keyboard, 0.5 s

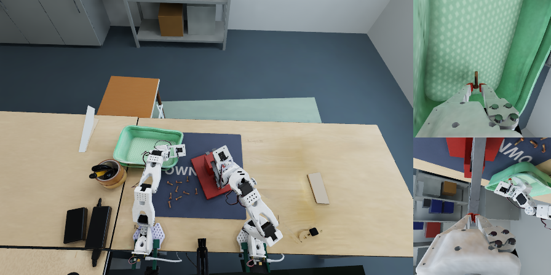R 50 673 302, -43 53 73, -85 2 -52, 0. L -157 832 438, 5 85 52, -11 -51 85, 9. Camera 871, 2 85 52, 100 -2 0

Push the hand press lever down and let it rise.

L> k1 z11
